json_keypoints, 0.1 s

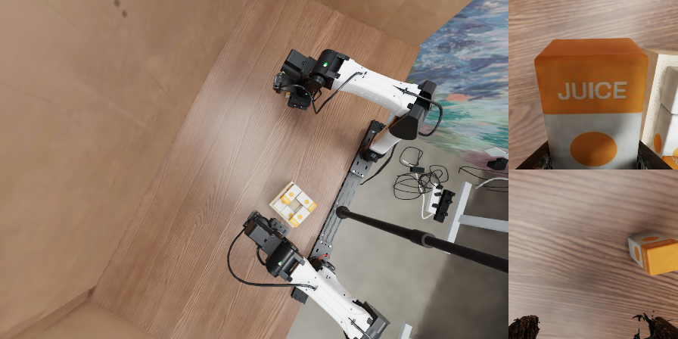R 372 -276 170, 17 -3 -99, 25 -96 7, 60. L 250 188 153, 12 -6 -99, -22 -97 4, 36. Camera 366 72 964, 3 -6 -100, -90 -44 0
{"right": {"points": [352.2, -273.1, 288.4, 362.2, -237.6, 167.3, 382.7, -315.1, 173.0]}, "left": {"points": [235.7, 196.2, 272.1, 244.0, 161.0, 154.3, 256.4, 216.0, 152.3]}}

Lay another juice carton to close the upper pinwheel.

{"right": {"points": [371.9, -304.1, 284.8, 378.6, -270.7, 162.9, 409.1, -345.0, 170.9]}, "left": {"points": [209.3, 172.9, 284.7, 224.0, 139.3, 168.2, 234.5, 183.8, 165.7]}}
